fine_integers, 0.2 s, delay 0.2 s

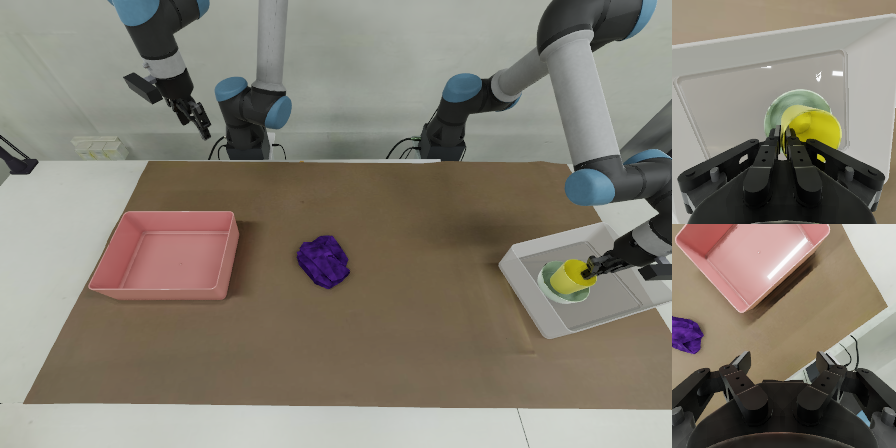R 336 -411 301, -1 -1 -100, -66 -76 1, 85. L 665 606 94, 1 -12 -99, 6 -99 12, 5. Camera 979 -61 798, -56 1 -83, 2 100 0
33582,-41065,30110,29352,-10958,-60,8493,66492,60596,9402,30215,906,70,478

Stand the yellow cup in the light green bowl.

33580,-41064,30105,29352,-10958,-61,8492,66389,60597,7301,30220,907,53,0
